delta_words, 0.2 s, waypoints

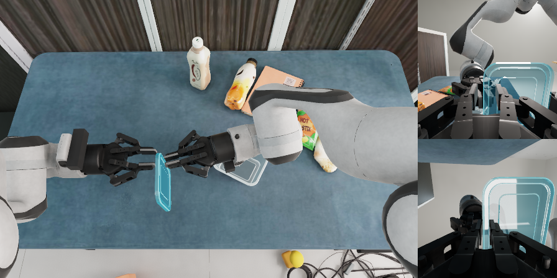R -106 692 255, -97 0 -26, 26 0 -97, 10. L -160 659 249, 100 -2 0, 0 -1 -100, 27. Camera 873, -2 91 41, 100 2 0

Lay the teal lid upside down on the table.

R left 1 away 1 tipaway 0 close 10 L right 12 down 4 away 4 ccw 1 tipleft 1 open 1
